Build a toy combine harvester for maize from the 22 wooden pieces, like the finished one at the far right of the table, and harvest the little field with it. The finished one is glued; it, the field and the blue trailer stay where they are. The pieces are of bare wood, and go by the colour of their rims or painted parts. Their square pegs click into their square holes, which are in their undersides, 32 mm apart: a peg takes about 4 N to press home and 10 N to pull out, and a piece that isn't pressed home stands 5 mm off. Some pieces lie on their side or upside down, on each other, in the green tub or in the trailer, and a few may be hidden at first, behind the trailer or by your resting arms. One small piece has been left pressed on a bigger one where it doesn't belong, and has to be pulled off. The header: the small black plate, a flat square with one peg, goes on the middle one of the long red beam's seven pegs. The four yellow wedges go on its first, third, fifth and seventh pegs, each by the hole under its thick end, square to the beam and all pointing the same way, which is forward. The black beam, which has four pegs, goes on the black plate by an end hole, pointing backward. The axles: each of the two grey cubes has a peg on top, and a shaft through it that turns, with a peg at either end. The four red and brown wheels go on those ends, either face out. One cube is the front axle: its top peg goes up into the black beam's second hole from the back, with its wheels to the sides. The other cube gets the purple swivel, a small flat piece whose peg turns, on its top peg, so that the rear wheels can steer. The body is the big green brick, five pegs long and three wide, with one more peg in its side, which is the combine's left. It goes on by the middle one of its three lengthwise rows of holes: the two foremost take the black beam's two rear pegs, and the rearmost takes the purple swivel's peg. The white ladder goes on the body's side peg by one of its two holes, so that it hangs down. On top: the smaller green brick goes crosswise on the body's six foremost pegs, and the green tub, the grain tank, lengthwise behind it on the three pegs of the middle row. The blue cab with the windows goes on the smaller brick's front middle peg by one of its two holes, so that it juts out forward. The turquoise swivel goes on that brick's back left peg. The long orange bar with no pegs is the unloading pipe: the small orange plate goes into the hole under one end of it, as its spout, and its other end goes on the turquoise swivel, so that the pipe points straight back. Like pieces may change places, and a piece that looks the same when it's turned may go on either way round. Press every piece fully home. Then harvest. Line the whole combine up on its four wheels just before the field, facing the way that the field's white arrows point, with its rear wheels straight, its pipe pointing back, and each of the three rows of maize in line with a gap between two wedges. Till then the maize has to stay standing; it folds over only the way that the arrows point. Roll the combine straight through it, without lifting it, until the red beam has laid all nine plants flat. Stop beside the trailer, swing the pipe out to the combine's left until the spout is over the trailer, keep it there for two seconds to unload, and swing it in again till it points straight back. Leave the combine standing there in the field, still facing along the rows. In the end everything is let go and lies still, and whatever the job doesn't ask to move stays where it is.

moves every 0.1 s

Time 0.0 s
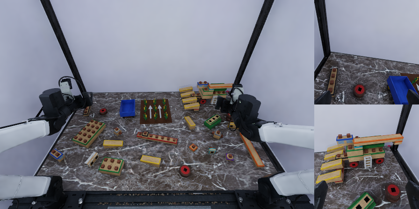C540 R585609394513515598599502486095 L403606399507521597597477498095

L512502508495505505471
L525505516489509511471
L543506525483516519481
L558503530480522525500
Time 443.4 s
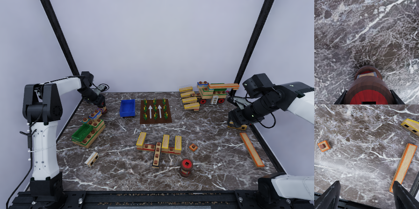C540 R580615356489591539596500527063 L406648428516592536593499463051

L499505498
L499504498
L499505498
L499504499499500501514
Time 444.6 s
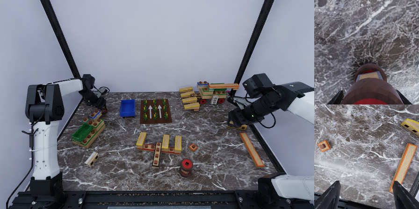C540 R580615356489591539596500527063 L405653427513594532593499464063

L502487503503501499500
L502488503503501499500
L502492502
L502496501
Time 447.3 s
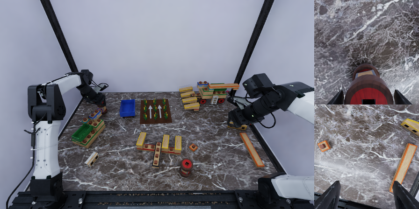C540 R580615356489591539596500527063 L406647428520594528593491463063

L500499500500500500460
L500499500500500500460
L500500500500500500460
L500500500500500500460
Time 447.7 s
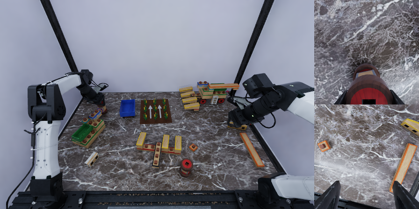C540 R580615356489591539596500527063 L406647428520594529593491463051

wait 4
L501501500502500502490
L501503499504500503490
L501504499505499505490
L501504499507499506490
L501510495503499506490
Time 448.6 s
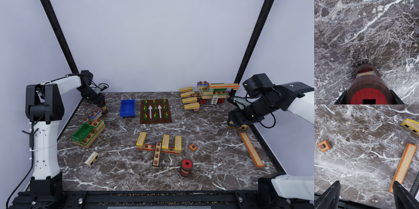C540 R580615356489591539596500527063 L407647428518593533593495463051

L500515492499500505490
L500520488495500504490
L500525484492500503490
L500530480490500503490
L500535476488500503490
L500540473486500503490
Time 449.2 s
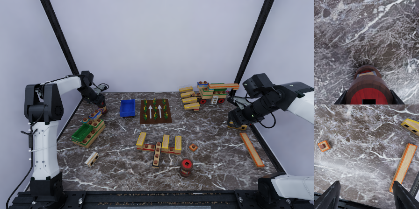C540 R580615356489591539596500527063 L407648428517593534593496463051

L500545469483500503490
L501545470484496503490
L502545470485491503490
L501545470485496504490
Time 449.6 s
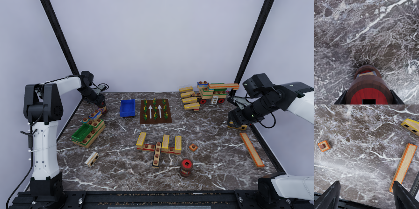C540 R580615356489591539596500527063 L407648428516592535594496465051

L500545470484502505490
L499544470483509505490
L498544470482514505490
L499544470481508503490
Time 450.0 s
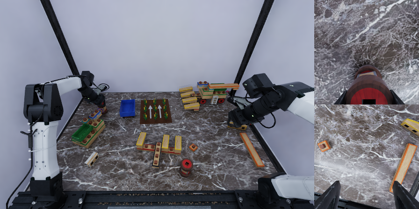C540 R580615356489591539596500527063 L407648428515593535593499463051

L500543470480500502490
L501543469481493500490
L502541470482489499490
L501542470483495499490
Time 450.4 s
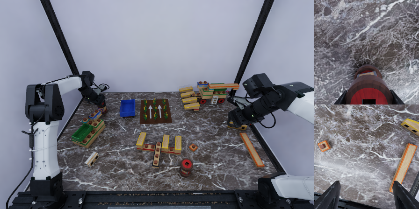C540 R580615356489591539596500527063 L406648428515593534594497466051

L501542470484502499490
L500542469485509500490
L499542470486513501490
L501543470487507501490
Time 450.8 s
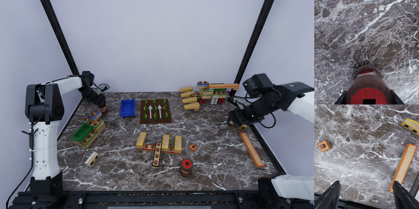C540 R580615356489591539596500527063 L407648428516593534593497462051

L502543470487500501490
L501543470485498502490
L500542470483498502490
L499532478486498502490
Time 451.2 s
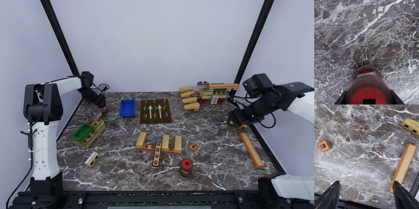C540 R580615356489591539596500527063 L407648428517592535593498462051

L499521486491498502490
L500511493496499502490
L500501501500499502490
hold
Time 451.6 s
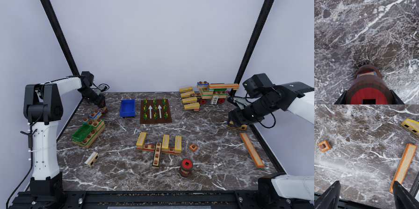C540 R580615356489591539596500527063 L407648428516592535593498463051

L500502499
L501502499
L501502499
L501502499
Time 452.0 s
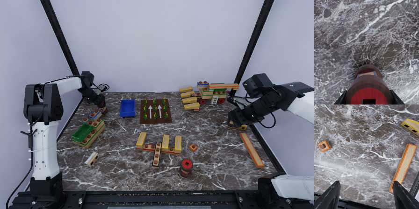C540 R580615356489591539596500527063 L407648428515592535593499464051

L500502499
L500502499
L500502499
L500502499
L500502499
hold
L500502499
L500502499
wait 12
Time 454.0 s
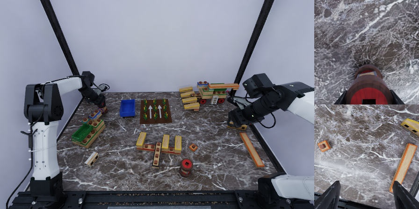C540 R580615356489591539596500527063 L407648428514593535593499464051

L500502499500500500514
L500502499500500500514
L500502500500500500514
hold
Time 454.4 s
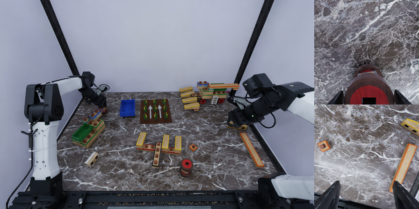C540 R580615356489591539596500527063 L407649428514593535593499464063

hold
L501498500
L501498500
L500497501
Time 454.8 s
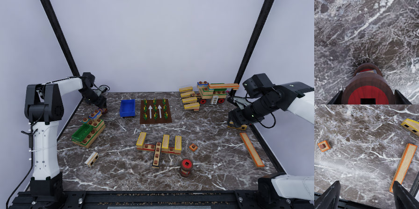C540 R580615356489591539596500527063 L407650427514593533593499464063

L500495502
L500494503
L500494503
L500494503
L500494503
L500495503
L500495503
L500495503
L500495502
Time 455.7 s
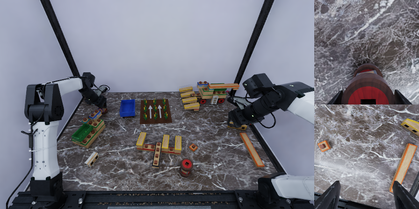C540 R580615356489591539596500527063 L407650427514593534593499464063

L500495502
L500495501
L500496501
L500496501
L500496501
L500496501
L500496501
L500496501
L500496501
L500497501
L500498500
hold
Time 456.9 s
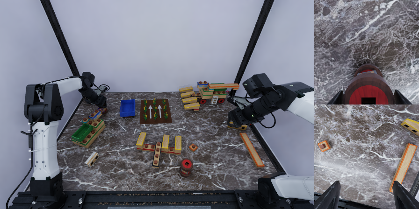C540 R580615356489591539596500527063 L407649427514593535593499464063

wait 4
R505501508499495495500 L498484494499500500508
R509501516497490490500 L495468488499500500508
R518502528495481484500 L498446476499500500506
R524501537493474479500 L501431467
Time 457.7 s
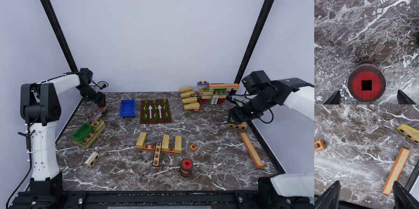C540 R582616362492593536594494535063 L407639425514592536593500464071

R533503540490468475500 L510431452499499500500
R537503538489463474500 L515439442497498500500
R542505534487460475500 L520460429494497500500
R545507532485458477500 L522480420491496501500
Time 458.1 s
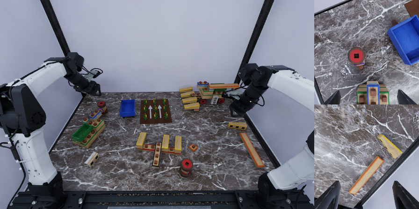C540 R593619376503597525576482562063 L411614410516589543593501463072

R548515529481457479500 L517499414490495502500
R550521526479456481500 L511506414491493502500
R549533520478456484500 L505511415493492502500
R548542516478458487500 L502514417494492502500
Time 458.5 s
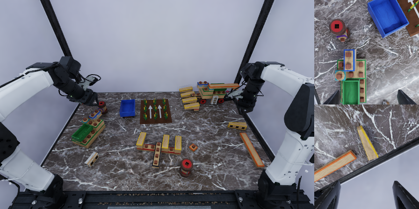C540 R608627387512599510546485588063 L417609383516589542594499465072

R540547508480464490500 L498520424494492503500
R533548506484469493500 L495525431494492503500
R522538504490478495500 L493527447493493503500
R515532501495485497500 L491527459493493504500
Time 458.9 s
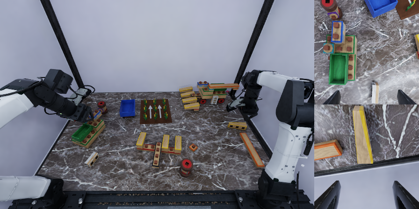C540 R617641390515599500521496598063 L418610362517588544595498469072

R509522497496491497500 L492523478493494504500
R506514496497494498500 L494522489492496505500
R504507497497497498500 L494520496492497505500
R504506495497498498500 L495520498492497505500
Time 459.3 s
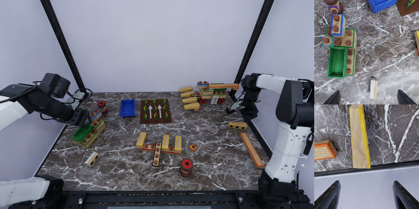C540 R618644391516599502516496599063 L417611358516588545596497471072

R503506493496499498500 L495520498492498505500
R503506492495499499500 L496520498492498504500
R503506492496499499500 L496518498492498504500
R502505493496499499500 L497512498495499503500
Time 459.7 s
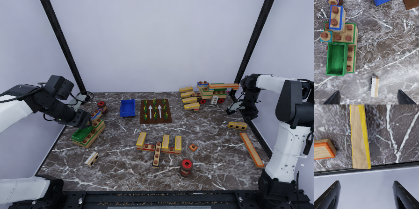C540 R618645391517599500515497599063 L416615358513591540596499472072

R501503494497500500500 L498505498
R500500497
R499499497
R499499498
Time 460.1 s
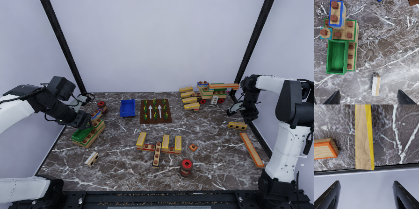C540 R619646390517598499514499599063 L416616357511592539596500473072

hold
hold
hold
hold
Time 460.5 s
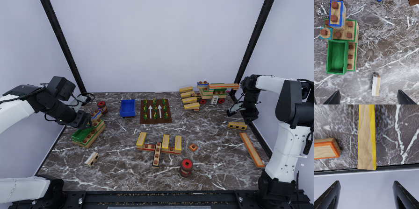C540 R619646389517598498514500599063 L416616357511591539596500473072

hold
R501504501
R502510499
R504518499501500499500
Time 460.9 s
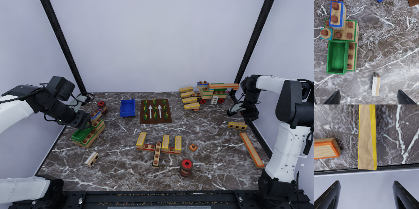C540 R619647388517598497515500599063 L416616357511591539596500473072

R505525499
R505528503
R507529506
R507526507503499499500
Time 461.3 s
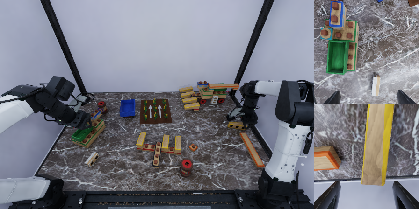C540 R620655387517598495515502599063 L416616357511591539596500473072

R506523508503499499500
R504514508503499499500
R502508507503499499500
R501504505502499499500
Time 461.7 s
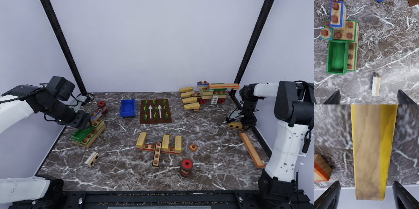C540 R621658388517598496516501599063 L416616357511591539596500473072

R501503503
R501503502
R501503502
R501503502
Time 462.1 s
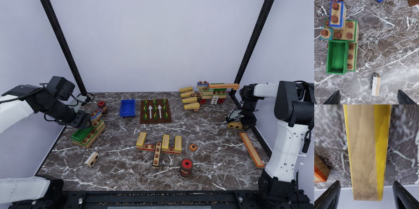C540 R621659388517598497515500599063 L416616357511591539596500473072

R500502501
hold
hold
hold
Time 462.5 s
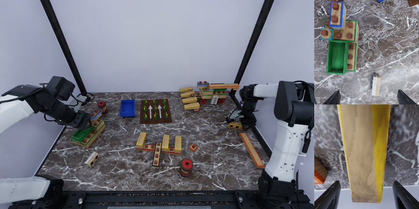C540 R622659389518598498515500599063 L416616357511591539596500473072

hold
R499500500500499500460
R499500500500499500460
R500500500500500500460
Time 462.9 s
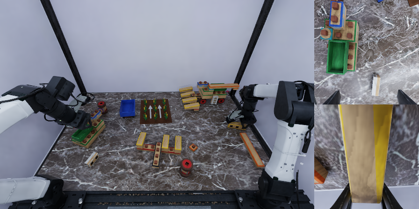C540 R622659389518598498515500599032 L416616357511591539596500473072

R500500500500500500469
R500500500500500500469
R500500500500500500469
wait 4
R498486499
R496473499
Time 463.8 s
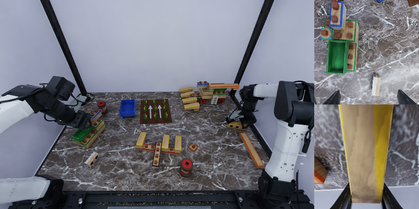C540 R622659389518598498514500599032 L416616357511591539596500473072

R473471497500494500490
R452470496501489500490
R432474494503484501490
R425478487503483501490
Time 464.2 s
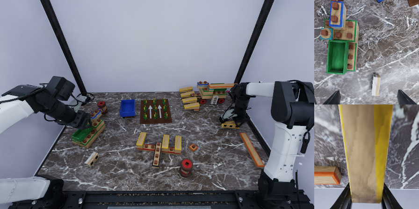C540 R607655388519598499500501600032 L416616357511591539596500473072

R435487480502487502490
R446492480501490502490
R467501487502496502490
R482508495503500502490
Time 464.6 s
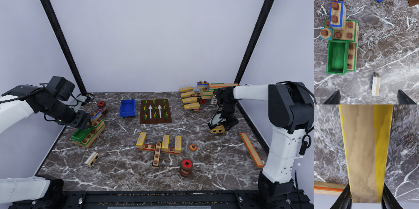C540 R591656381519598499485504599032 L416616357511591539596500473072

R493508501504503502490
R496505505505503502490
R496502507505503502490
R497502506504503502490
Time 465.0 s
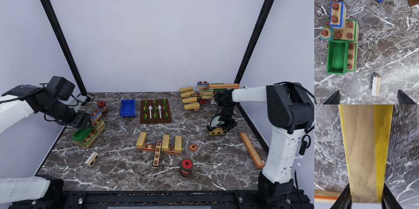C540 R591659381519598500485503599032 L416616357511591539596500473072

R498501504503503502490
R498500503502503502490
R498499502502503502490
R497499502502503502490
R497499502502503502490
R497499501501503502490
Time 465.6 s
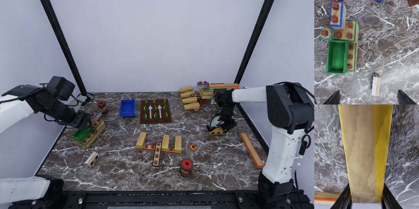C540 R590659381519598501485501599031 L416616357511591539596500473072

R498499501501503502490
R498499501
R498499501
R499499501
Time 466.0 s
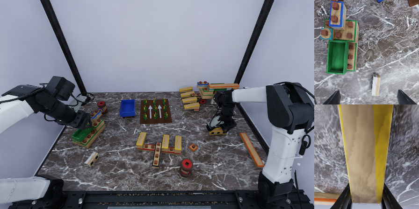C540 R590659381518598501487501599031 L416616357511591539596500473072

R499498501
R499499501
R499499501
R499499501
R499498501
R499499501
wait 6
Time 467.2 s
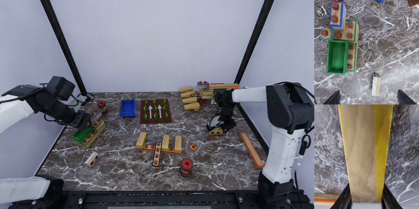C540 R590659381518598502488501599032 L416616357511591539596500473072

hold
hold
hold
hold
R501499500500499499533
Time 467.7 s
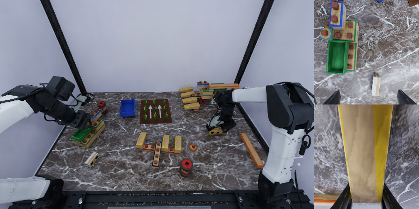C540 R590659381517599502488500599032 L416616357511591539596500473072

R501499500500499499533
R501499500500499499531
R502499499
R502499498
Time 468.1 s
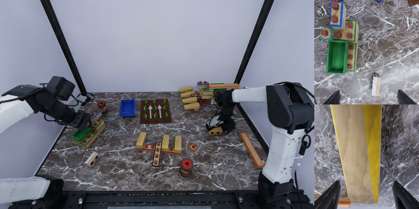C540 R590659382516599503487499599063 L416616357511591539596500473072

R502499499
R501499498
R501499499
R501499498
R499484498
R497469498
R502462498496501510500
R507461500493501520500
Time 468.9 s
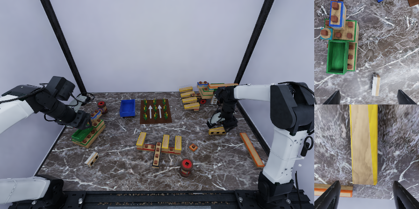C540 R590652382514599502487499599063 L416616357511591539596500473072

R512473498491500529500
R515485495490499533500
R508493494493497533500
R500495496496496532500
